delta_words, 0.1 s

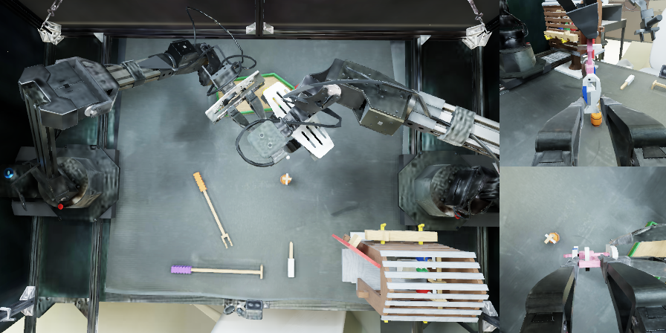R 43 636 96, -33 90 -27, -63 1 78, 20. L 14 708 131, 62 0 -78, -78 -2 -62, 16. Camera 870, -2 100 7, 100 2 0

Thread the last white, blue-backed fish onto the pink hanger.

R right 0 close 20 L up 4 tipaway 0 close 16
